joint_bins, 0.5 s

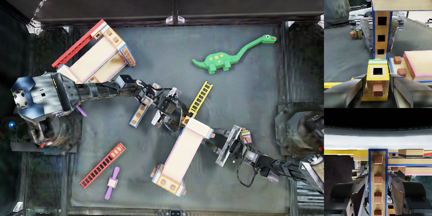R joints 32 26 59 61 -79 -4, -15 -106 53, 46 87 -17, -89 46 0, 31. L joints 23 29 27 71 -54 -35, 32 -38 51, -49 -79 -36, -85 52 1, 30. Camera -6 5 862, 10 6 -99, 0 -100 -6

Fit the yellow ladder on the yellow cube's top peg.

128 128 128 128 128 128 0 124 129 107 170 134 86 0
